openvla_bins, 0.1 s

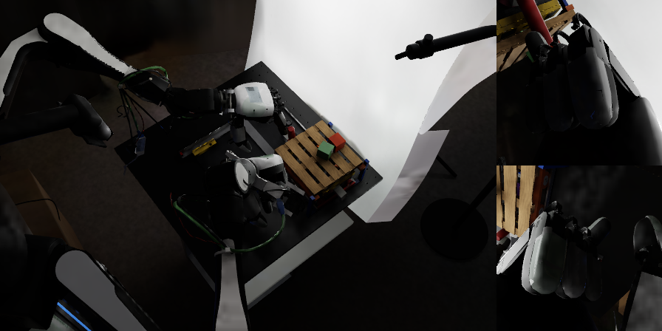R 35 104 1075, -13 75 65, -36 57 -74, 25, tips 37 96 70, 38 46 75, 23 74 6, 39 72 -7, 54 70 -20. L 41 -68 1255, 41 86 29, 91 -42 -5, 77, tips 32 -124 77, 34 -23 81, 19 -74 13, 34 -73 0, 48 -73 -14. Camera 1142, 0 -51 -86

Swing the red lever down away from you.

128 128 128 128 128 128 83 128 128 128 128 128 128 128 128 128 128 128 128 128 128 128 135 124 132 128 128 128 221 128 128 128 128 128 128 128 128 128 128 128 128 128 128 128
